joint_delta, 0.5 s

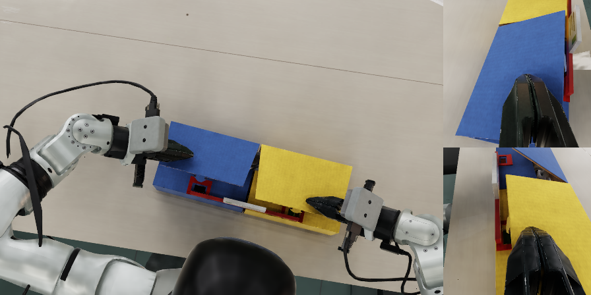R joints -24 -75 27 -17 51 2 57, 211 -85 105, 3 90 -43, 100 -3 1, 0. L joints 11 101 -1 -18 -68 -6 -49, 218 134 117, 23 -85 -47, -96 -28 4, 0. Camera 77 26 922, 21 7 -98, 33 -95 0

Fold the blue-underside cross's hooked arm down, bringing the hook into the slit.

R503501504499497500496500 L623460586460556453528500
